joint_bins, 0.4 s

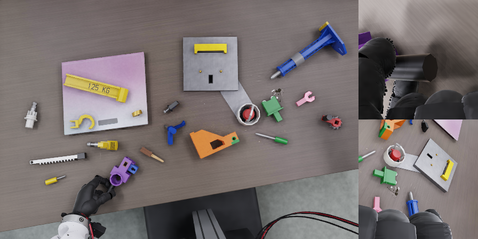R joints -56 -5 65 -69 30 50 85, 388 -448 379, 38 92 -6, -3 7 100, 80, tips -23 -95 202, -13 -197 200, -3 -123 118, 10 -123 107, 24 -120 99. L joints 64 -8 6 -107 -41 -5 26, 266 275 23, 23 -89 -40, 50 46 -73, 15, tips -16 129 193, -17 152 192, -27 122 116, -12 121 111, 6 120 104. Camera 347 50 1167, 8 -1 -100, -16 -99 0

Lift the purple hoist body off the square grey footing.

128 128 128 128 128 128 128 217 128 128 128 128 128 128 128 128 128 128 128 128 128 128 128 127 129 128 128 128 129 125 49 127 126 129 128 128 128 128 128 128 128 128 128 128 128 128
